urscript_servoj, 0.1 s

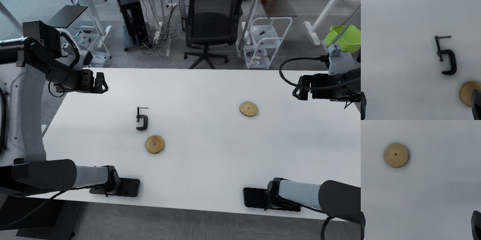R joints -13 76 99 -84 -5 -11, 274 -361 318, 49 -2 -87, -2 -100 1, 98. L joints 13 78 98 -84 5 11, 276 358 309, 45 1 -89, 1 -100 -1, 98. Camera -81 1 723, 50 8 -86, 8 -100 -4
servoj([-0.2343, 1.3317, 1.7245, -1.4590, -0.0908, -0.1955]) # right
rq_move(0) # right
servoj([0.2289, 1.3541, 1.7166, -1.4702, 0.0884, 0.1976]) # left
rq_move(0) # left

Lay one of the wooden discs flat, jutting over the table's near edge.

servoj([-0.2148, 1.3424, 1.6991, -1.4377, -0.0770, -0.1799]) # right
